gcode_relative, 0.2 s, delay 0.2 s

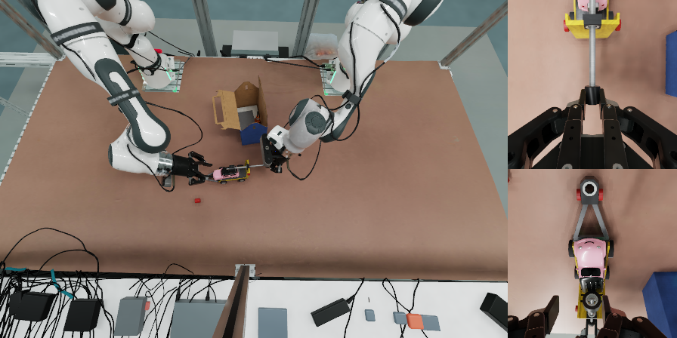R 583 -159 131, -9 70 -71, -99 -13 0, 52. L 537 96 102, 3 -32 -95, -99 -13 1, 20. Camera 839 28 932, -32 0 -95, -2 100 1

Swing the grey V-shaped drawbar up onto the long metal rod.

T1 G91 G1 X2.0 Y-13.9 Z-11.0 A-6.8 B-0.6 C0.7 S58.7
T2 G91 G1 X0.0 Y0.0 Z0.0 A0.0 B0.0 C0.0 S0.0
